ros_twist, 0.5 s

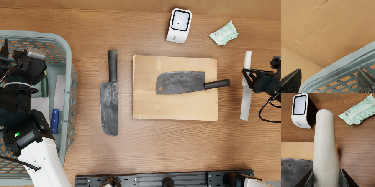R 441 -257 190, 66 37 -65, 12 -91 -40, 28. L 467 477 330, 96 13 -25, -8 -73 -68, 62. Camera 296 205 851, 9 -9 -99, -1 -100 9

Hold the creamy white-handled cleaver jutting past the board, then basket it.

right_twist: {linear: {x: -0.088, y: 0.218, z: 0.099}, angular: {x: 0.70, y: -0.02, z: 0.45}}
right_gripper: {position: 0.000}
left_twist: {linear: {x: -0.011, y: -0.237, z: 0.079}, angular: {x: 0.64, y: -0.48, z: -0.71}}
left_gripper: {position: 0.063}
